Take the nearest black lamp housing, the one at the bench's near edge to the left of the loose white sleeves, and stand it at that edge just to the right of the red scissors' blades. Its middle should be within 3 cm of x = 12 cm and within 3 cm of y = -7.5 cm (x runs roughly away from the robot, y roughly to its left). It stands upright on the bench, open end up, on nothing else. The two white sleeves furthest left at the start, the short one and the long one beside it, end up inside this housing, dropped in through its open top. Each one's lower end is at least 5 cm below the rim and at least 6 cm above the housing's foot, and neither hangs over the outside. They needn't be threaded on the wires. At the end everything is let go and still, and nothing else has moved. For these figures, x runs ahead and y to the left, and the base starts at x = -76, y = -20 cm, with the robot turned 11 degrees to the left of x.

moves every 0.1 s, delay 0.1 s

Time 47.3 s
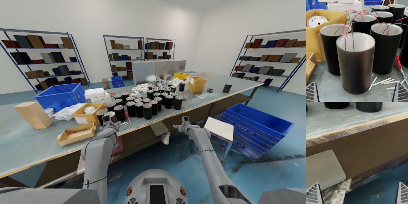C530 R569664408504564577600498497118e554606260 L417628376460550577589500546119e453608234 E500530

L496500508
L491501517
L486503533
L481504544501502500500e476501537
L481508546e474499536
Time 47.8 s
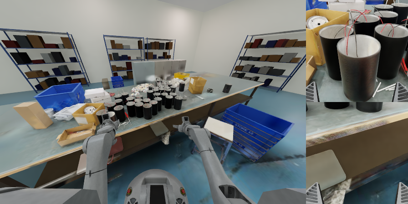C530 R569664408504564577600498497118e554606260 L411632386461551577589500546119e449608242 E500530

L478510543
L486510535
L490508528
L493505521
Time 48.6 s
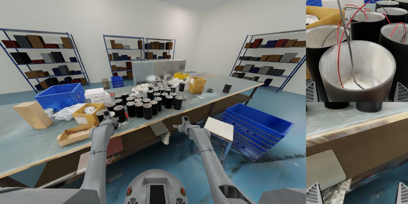C530 R569664408504564577600498497118e554606260 L402639402460550577589501546119e441607255 E500530

L502497504501500499494
L502497503501500499488
L501498502501500500488
L501499502501500500488
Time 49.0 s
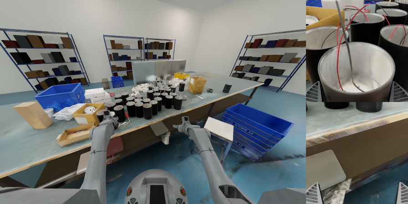C530 R569664408504564577600498497118e554606260 L402638402460550577589500546101e441607255 E500530

L501499501500500500488
L501499501500500500494
L501499500500500500494
L500499500500500500494
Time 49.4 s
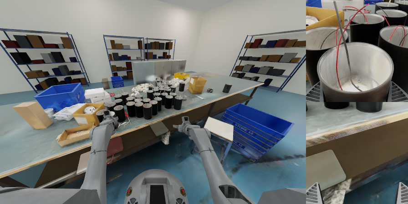C530 R569664408504564577600498497118e554606260 L402638403460550577589500546101e441607256 E500530

L500500500500500500504
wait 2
L501491498
L502482496
L507470497
L512464497501502500500
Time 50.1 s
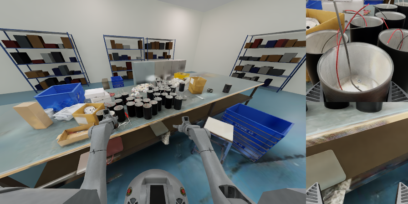C530 R569664408504564577600498497118e554606260 L404633401460550577589500546101e442607256 E500530

L530474505501508500500
L546487513501512500500
L555496517500514500500
L554498517500514500500
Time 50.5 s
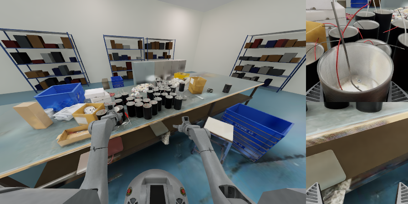C530 R569664408504564577600498497118e554606260 L421626405472550582595500532100e441606259 E500530

L555498518500515500500
L554499518500515500500
L553499518501514500500
L552499517501514500500
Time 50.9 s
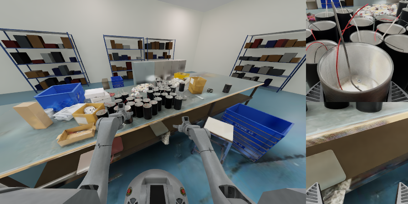C530 R569664408504564577600498497118e554606260 L448627412493550586600500508100e438605263 E500530

L542502515501511500500
L529507513501508500500
L515517508501504500500
L505523505
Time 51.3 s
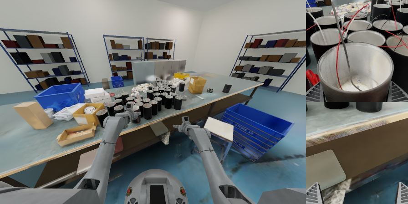C530 R569664408504564577600498497118e554606260 L459632416501550587600500499100e437604265 E500530

L500520501
L498514500
L497508501
L498506501
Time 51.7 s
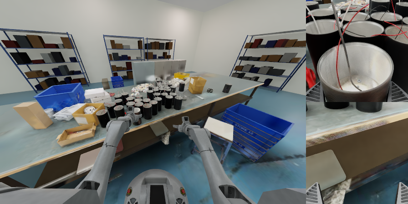C530 R569664408504564577600498497118e554606260 L459638416501550587600499499100e436604264 E500530

L498502501
L498500501
L498500500
L498500500
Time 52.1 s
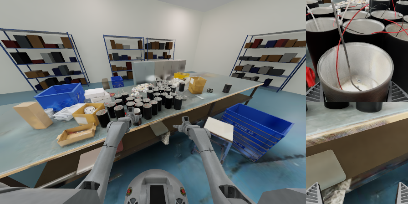C530 R569664408504564577600498497118e554606260 L459638417501550587600499499100e436604264 E500530

L498500500
L498500500
L498500500
hold
L499500500500500500521
L499500500500500500521
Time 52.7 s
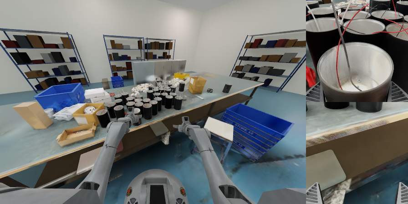C530 R569664408504564577600498497118e554606260 L459638417501549587600500499113e436604264 E500530

L499500500500500500513
hold
hold
hold
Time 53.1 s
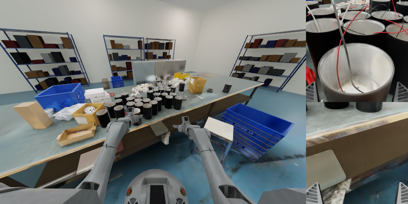C530 R569664408504564577600498497118e554606260 L458637416501549587600500499119e436605262 E500530

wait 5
L500496492
L500491484
L500485469
L499480458
L494485458496504500494
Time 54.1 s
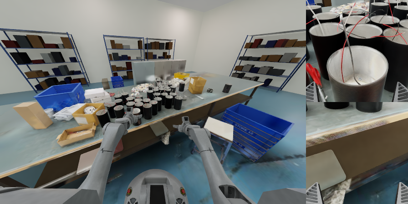C530 R569664408504564577600498497118e554606260 L458631406501549587600500499119e433605257 E500530

L488491462493508500494
L476498474490515502488
L469505483487519502488
L459505491483512504488
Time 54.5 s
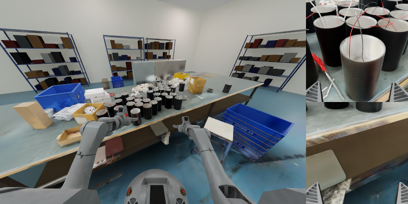C530 R569664408504564577600498497118e554606260 L449630395517560578598499480101e419599256 E500530

L456506494480505505488
L442506496475500508488e422398556
L427505496469496510488e432374568
L411501496465492511488e449359578
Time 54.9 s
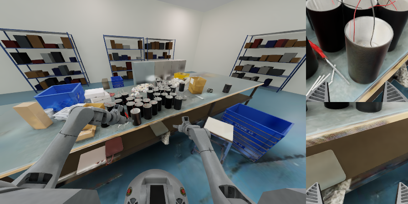C530 R569664408504564577600498497118e554606260 L446637392521578559595496470078e398574273 E500530

L393495498463489512488e470351583
L385491506469484512488e488369572
L387488513477481510488e504394559
L412494521490481506488e505434534
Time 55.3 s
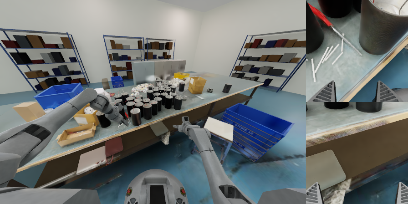C530 R569664408504564577600498497118e554606260 L423646390507595531598499479056e393549291 E500530

L448502529501485502488e503470514
L484511530508491499488
L501527519507495499488
L502528509504496500488
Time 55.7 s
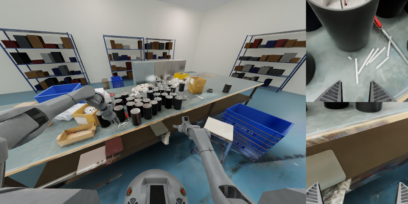C530 R569664408504564577600498497118e554606260 L414650400503592538600500492038e394542296 E500530

L503520505502498499488
L500511502501499500488
L501504500500500500493
hold
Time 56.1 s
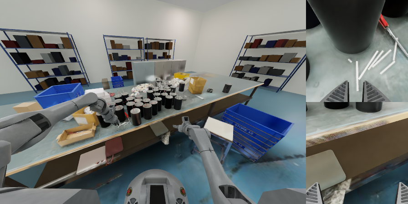C530 R569664408504564577600498497118e554606260 L415655401503592540600500494020e395545295 E500530

hold
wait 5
L500504502
L501508504500499500500
L502507505
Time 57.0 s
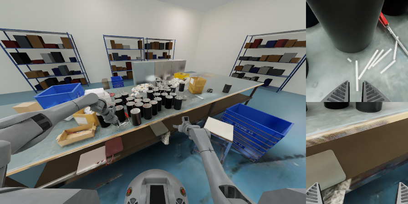C530 R569664408504564577600498497118e554606260 L415657401502592539600500494020e396546297 E500530

L502506505500498500500
L502505504
L502505504
L501504503
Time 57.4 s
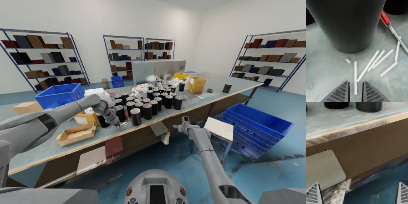C530 R569664408504564577600498497118e554606260 L415660402502592539600500496020e397547298 E500530

L501502503
L500501502
L500500502
hold
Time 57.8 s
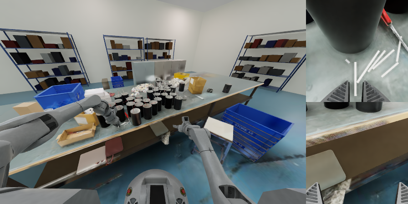C530 R569664408504564577600498497118e554606260 L416660403502592539600500496020e398547298 E500530

hold
L501499502
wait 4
L500501500501500500495
L499502500500500500495
L499503498500500500495
L500502498500500500495
